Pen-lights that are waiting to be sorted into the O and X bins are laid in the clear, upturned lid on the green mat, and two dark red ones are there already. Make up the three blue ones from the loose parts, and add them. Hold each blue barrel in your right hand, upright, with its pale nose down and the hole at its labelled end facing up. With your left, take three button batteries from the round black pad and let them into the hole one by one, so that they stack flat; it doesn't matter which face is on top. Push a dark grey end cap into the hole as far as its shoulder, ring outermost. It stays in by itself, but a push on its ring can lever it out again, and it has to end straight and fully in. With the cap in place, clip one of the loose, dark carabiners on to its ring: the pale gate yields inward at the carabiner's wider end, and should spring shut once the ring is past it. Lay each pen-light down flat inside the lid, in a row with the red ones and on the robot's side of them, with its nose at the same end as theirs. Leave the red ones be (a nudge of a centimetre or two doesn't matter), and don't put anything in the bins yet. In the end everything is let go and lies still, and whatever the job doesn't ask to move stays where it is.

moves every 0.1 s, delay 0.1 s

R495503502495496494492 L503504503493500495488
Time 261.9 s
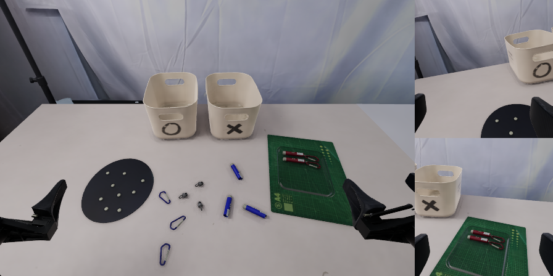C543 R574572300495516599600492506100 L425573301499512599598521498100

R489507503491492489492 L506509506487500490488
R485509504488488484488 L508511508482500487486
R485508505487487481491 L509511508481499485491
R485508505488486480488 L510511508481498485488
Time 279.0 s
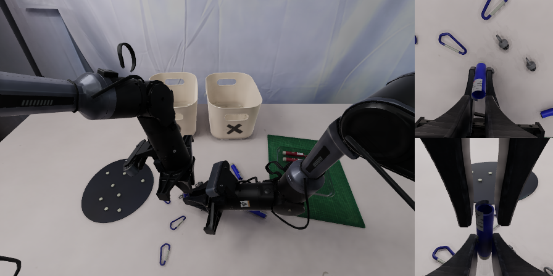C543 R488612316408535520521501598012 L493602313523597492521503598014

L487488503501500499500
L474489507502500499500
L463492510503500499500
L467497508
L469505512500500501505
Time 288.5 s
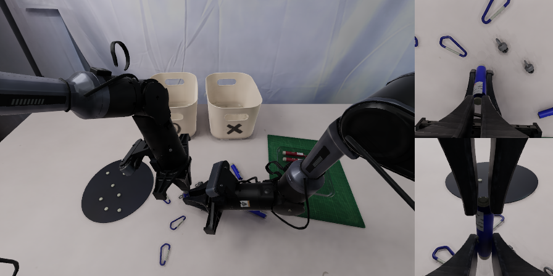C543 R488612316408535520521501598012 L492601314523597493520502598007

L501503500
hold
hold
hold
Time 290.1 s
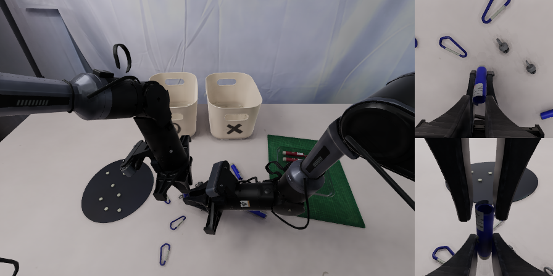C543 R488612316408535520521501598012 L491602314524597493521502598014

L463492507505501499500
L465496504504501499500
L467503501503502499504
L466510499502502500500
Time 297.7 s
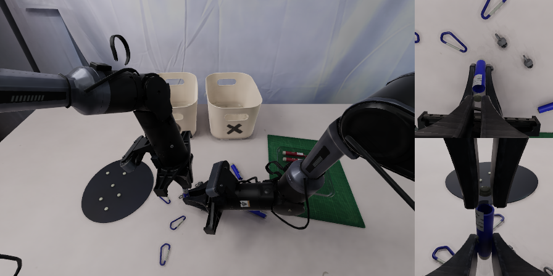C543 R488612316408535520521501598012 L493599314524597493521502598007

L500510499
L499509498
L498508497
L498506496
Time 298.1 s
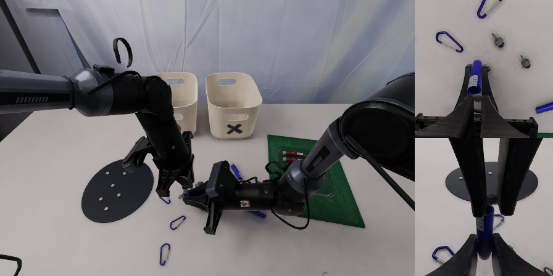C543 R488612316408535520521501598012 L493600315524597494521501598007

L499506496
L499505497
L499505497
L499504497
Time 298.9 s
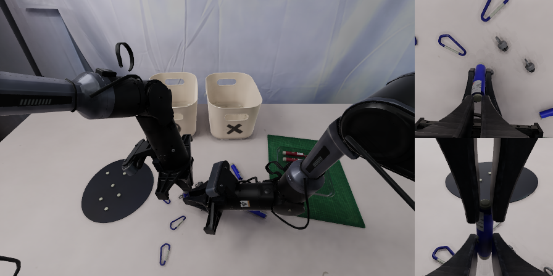C543 R488612316408535520521501598012 L493601314523597492521503598007

hold
L501500500500500500514
L500500500500500500507
hold
hold
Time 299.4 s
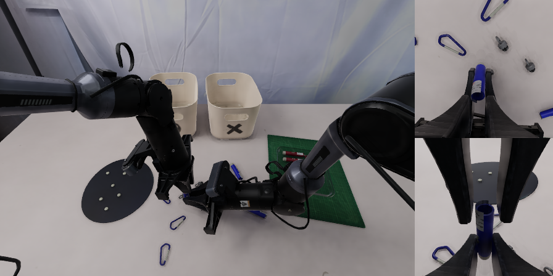C543 R488612316408535520521501598012 L493602314523597492521503598015

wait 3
L497495501502501500500
L494490502504503501500
L493490502510508502500
L491492503515513503500
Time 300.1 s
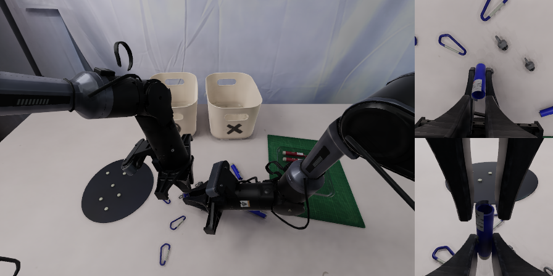C543 R488612316408535520521501598012 L492601313523597493523501597014

R512500495499502497490 L491495504518517504500
R524500490498504495490 L492496505519518504500
R534501486498505493490 L493496506519518504500
R539501487498506492490 L493496506519519505500
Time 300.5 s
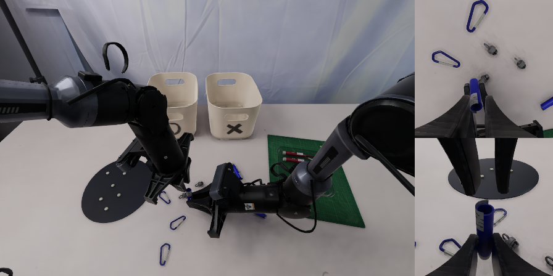C543 R491612313410538520523502597012 L489600314519598506539486591014

R538503488499507492490 L493495506518519505500
R537506488499507492490 L493495506518519505500
R530513490499506492490 L493495506518519504500
R525518493499506493490 L493495506518520504500
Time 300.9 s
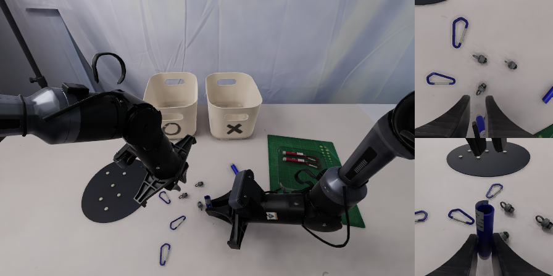C543 R503613308414545525529502596012 L487600314517596520558473577014

R518519496499504495490 L494495506518520505500
R514519497499504496490 L495494506518521505500
R508516498499502498490 L495494506517521505500
R505514499 L495495506517521505500
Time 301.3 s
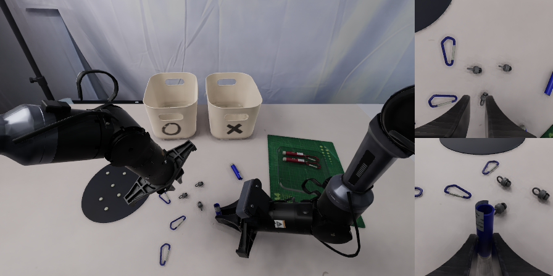C543 R508618307418550528533501594012 L484601315518593533574465558014

R503509499 L496495506517521505500
R503504500 L497496506517521505500
R504504499 L497496506516521506500
R504504499 L498496505516522506500
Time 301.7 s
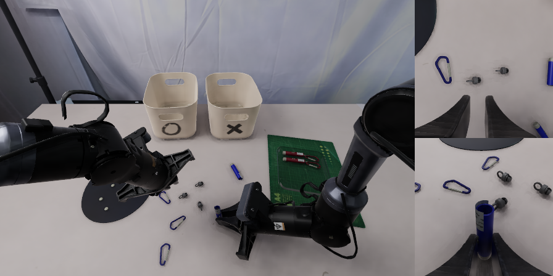C543 R508620307418550528533500594012 L481601316521588543586463534014

R504504499 L498496505516522506500
R504504499 L498497505515522506500
R504504499 L498498505515522506500
R503504500 L498498505515522506500
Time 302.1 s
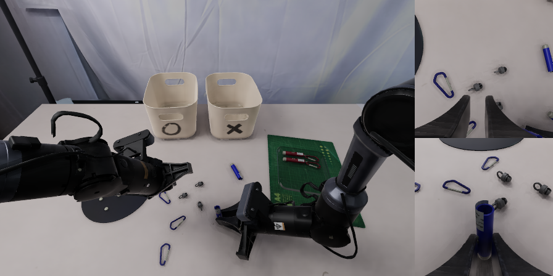C543 R508620307418549528533500594012 L480602317527583549594466506014

R503503500 L498499505514522506500
R502503500 L499500504513522506500
R502503500 L500501504513523506500
R501503499 L500502504513523505500
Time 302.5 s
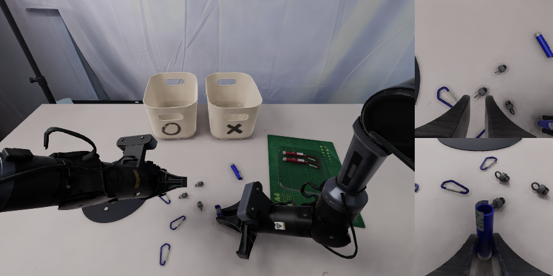C543 R508620307418549529533500594012 L478604318533578553594474480014

R501503499 L500503503512524505500
R501503499 L500506503512524506500
R501502499 L500507502511524506500
R501502499 L500507502510524505500
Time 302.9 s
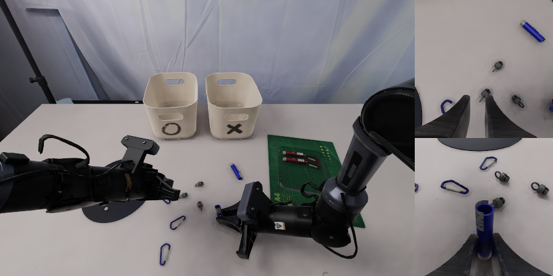C543 R508620307418549529533500594012 L477606320542574552587483454014

R501502499 L500508501509524504500
R501502499 L500508500508525504500
R501502499 L500509500508526503500
R501502499 L499509500507526501500
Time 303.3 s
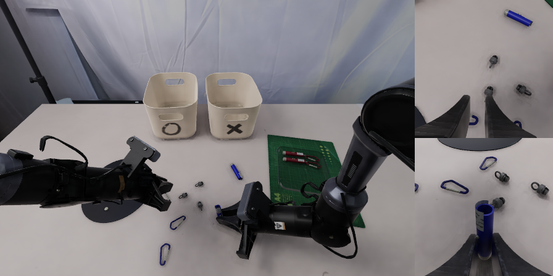C543 R508620307418549529533500594012 L477609321552572546572492432014

R501502499 L500508500507526499500
R501502499 L501506501507526498500
L502505502507526497500
L501505502506526496500
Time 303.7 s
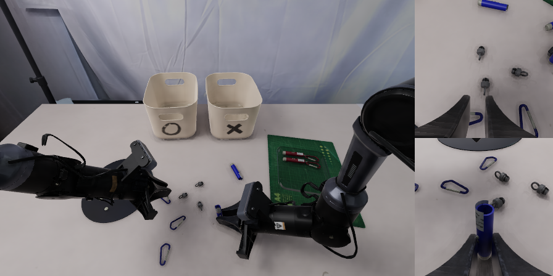C543 R508620307418549529533500594012 L476613320564569534551496414014

L501508501505518496500
L501509500503510497500
L501508501502505499500
L501507503
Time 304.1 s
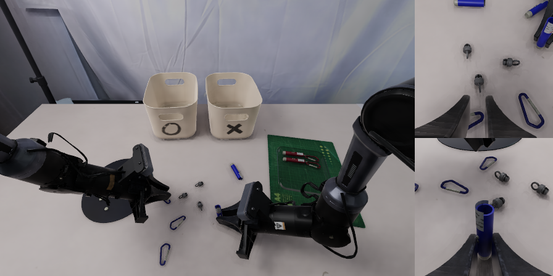C543 R508620307418549529533500594012 L476617320571566523533497406014

L500506504
L500505505
L501505505
L501504505501500498500
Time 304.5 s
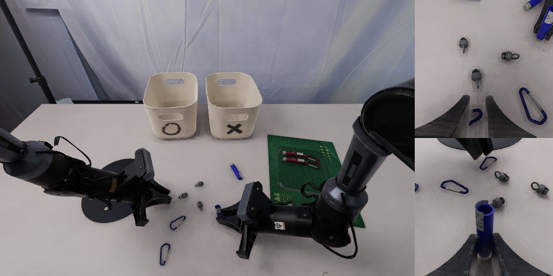C543 R508620307418549529533500594012 L476620320571567522532498405014

L500501504
L500498504
L500497504
L501497504
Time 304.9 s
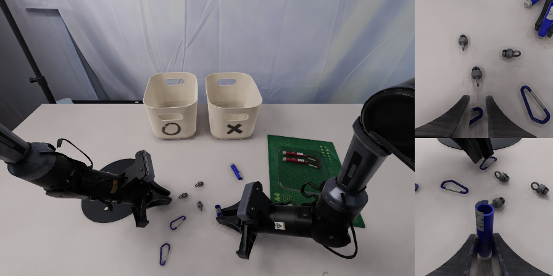C543 R508620307418549529533500594012 L476621320572566522531497405014

L501497504
L501498504
L500499503
hold
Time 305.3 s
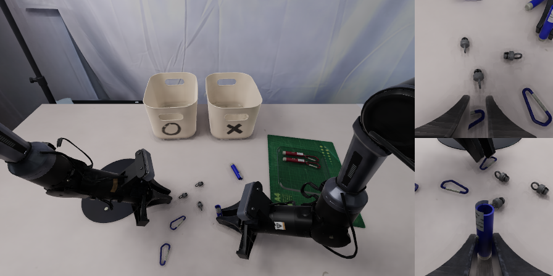C543 R508620307418549529533500594012 L477621321572565522531498405014

hold
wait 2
L502502500500498500500
L505503500501495500500
L505504499500494500500
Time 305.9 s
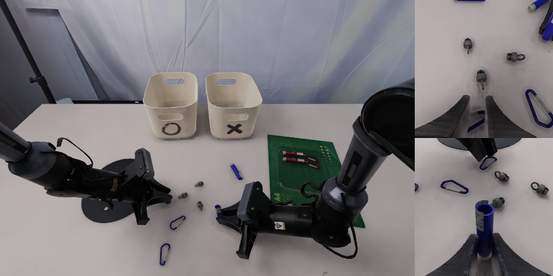C543 R508620307418549529533500594012 L477620322572565524533498406014

L505507496499493501500
L504509496499493502500
L503509496499494502500
L503509496499494502500
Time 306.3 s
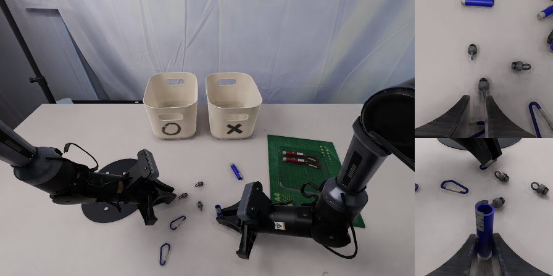C543 R508620307418549529533500594012 L479621322571563531540499408014

L503510495498493502500
L502509495498494502500
L501511495498495502500
L500512495498496502500
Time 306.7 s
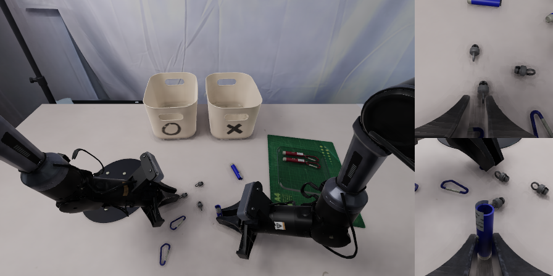C543 R508620307418549529533500594012 L481622323569563536547499412014

L500510494498498502500
L500509494
L500510494
L500508494
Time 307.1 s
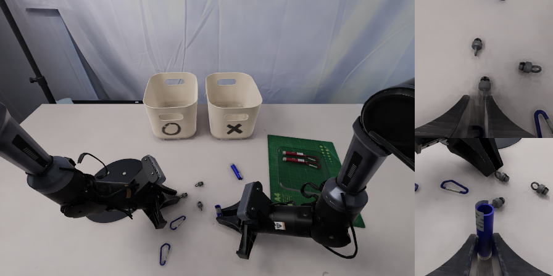C543 R508620307418549529533500594012 L480625323567565537550499413014

L501508494
L500510494
L500510494
L500500500500500500500
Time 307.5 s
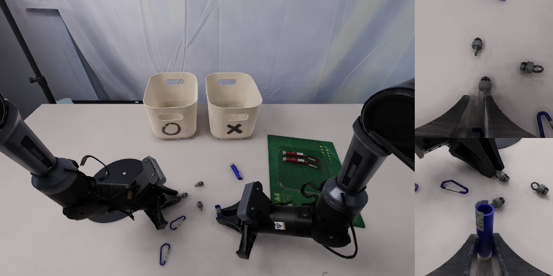C543 R508620307418549529533500594012 L481626323568563538550499413014

L500500500500500500500
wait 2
L503501496498501502500
L506501494496501504500
L507501495496501504500
L506502497497501503500
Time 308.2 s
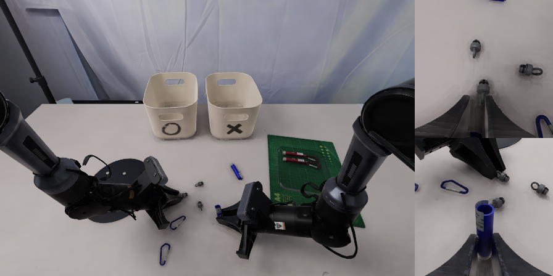C543 R508620307418549529533500594012 L482626323567564538549499413014

L504502498
L502502498
L501502497
L501502497
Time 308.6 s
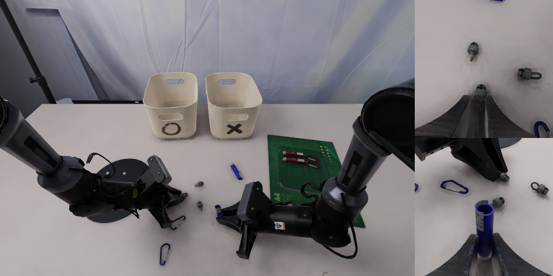C543 R508620307418549529533500594012 L483626323567565537549499413014

L500502497499501501486
L500501497499501501486
L500502497
L500502497
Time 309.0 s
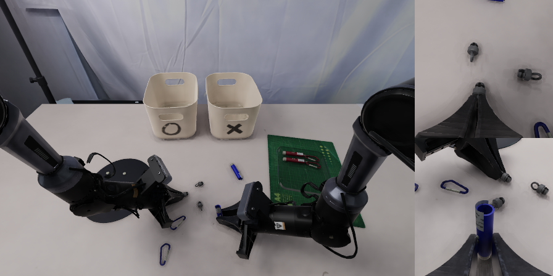C543 R508620307418549529533500594012 L484626323567565537549499413002

L499502497
L499501498
L499501498
L500489498499499501499
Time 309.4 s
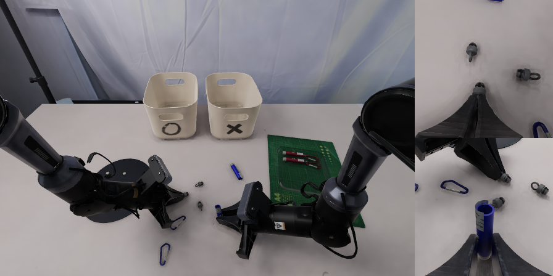C543 R508620307418549529533500594012 L484626323567565536549499413002

L500476498498497502499
L500476498496490503499
L501481499494483503499
L501488500491478503499
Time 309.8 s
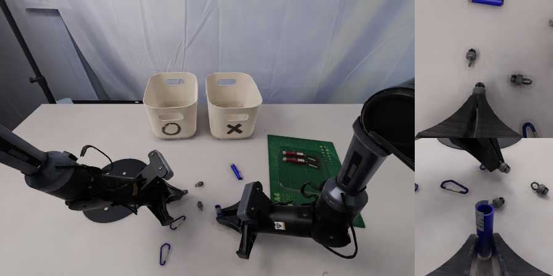C543 R508620307418549529533500594012 L484621322562569537552499415002

L500491501490475502499
L499491501489474500499
L501490503490474499499
L502489504490475497499
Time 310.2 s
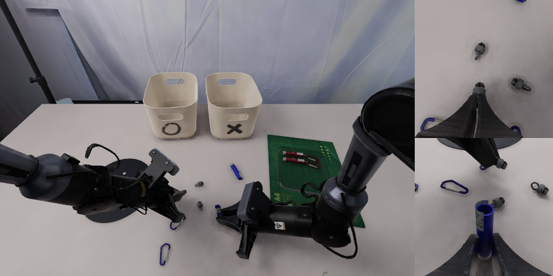C543 R508620307418549529533500594012 L483619320547577542572494431002

L503489503489475496499
L503488503489475495499
L504489503489475495499
L504490502489476495499
